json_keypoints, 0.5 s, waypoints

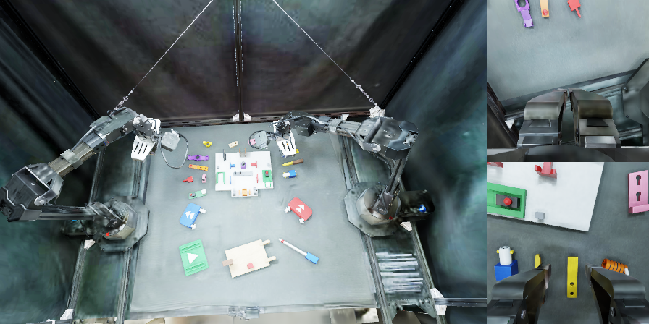R 249 -155 48, -1 5 -100, 99 17 0, 40. L 205 316 172, 0 0 -100, -96 28 0, 0. Camera -269 8 1036, 44 -1 -90, -5 -100 -2
{"right": {"points": [250.5, -161.0, 168.3, 219.9, -160.3, 48.5, 278.8, -150.4, 48.4]}, "left": {"points": [205.3, 316.6, 292.2, 195.7, 319.0, 172.2, 214.9, 313.4, 172.2]}}

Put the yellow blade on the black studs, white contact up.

{"right": {"points": [253.7, -163.7, 161.7, 223.4, -161.9, 41.8, 282.6, -152.7, 41.9]}, "left": {"points": [205.8, 315.2, 290.4, 196.5, 318.2, 170.3, 215.7, 312.7, 170.4]}}
